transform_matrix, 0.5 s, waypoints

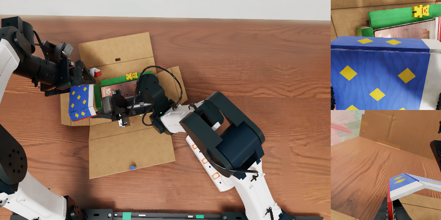R 282 207 136, -22 97 -6, 91 23 33, 5. L 368 259 161, 18 -46 -87, 5 -88 47, 92. Camera 43 1 750, 39 1 -92, 2 -100 -1
right matrix: -0.336 0.915 -0.225 0.282 -0.018 0.232 0.973 0.207 0.942 0.331 -0.061 0.136; gripper: 0.005
left matrix: 0.982 0.050 0.180 0.368 0.128 -0.881 -0.455 0.259 0.136 0.470 -0.872 0.161; gripper: 0.092

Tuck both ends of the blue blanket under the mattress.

right matrix: -0.336 0.917 -0.217 0.287 -0.015 0.226 0.974 0.155 0.942 0.330 -0.062 0.137; gripper: 0.000
left matrix: 0.985 0.101 0.142 0.391 0.148 -0.916 -0.373 0.257 0.093 0.388 -0.917 0.153; gripper: 0.077
